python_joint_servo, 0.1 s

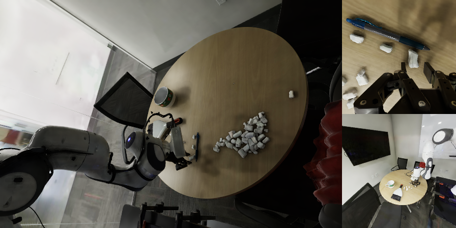R joints -13 45 2 -133 -45 177 -78, 445 -21 18, 0 0 -100, -94 -35 0, 38. Camera 291 -615 741, 37 67 -64, 12 -72 -68
arm.servo_j([-0.231, 0.791, 0.042, -2.318, -0.786, 3.087, -1.364])
arm.gripper.move(0.038)

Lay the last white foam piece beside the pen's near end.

arm.servo_j([-0.336, 0.648, 0.151, -2.401, -0.758, 3.000, -1.410])
